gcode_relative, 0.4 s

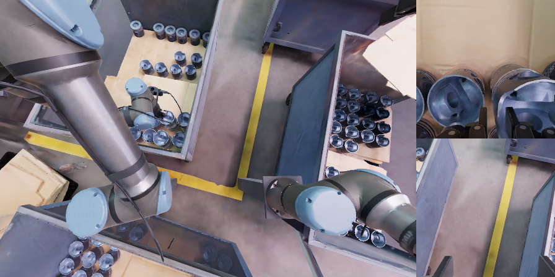R 376 -372 744, 46 1 -89, -2 -100 -2, 87. L 419 279 145, 0 -1 -100, -16 -99 1, 23. Camera 100 -1 961, 22 0 -97, 0 -100 0

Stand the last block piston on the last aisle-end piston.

T1 G91 G1 X0.0 Y0.0 Z0.0 A0.0 B0.0 C0.0 S87.6
T2 G91 G1 X0.1 Y-0.1 Z7.5 A0.0 B-0.1 C0.2 S23.4
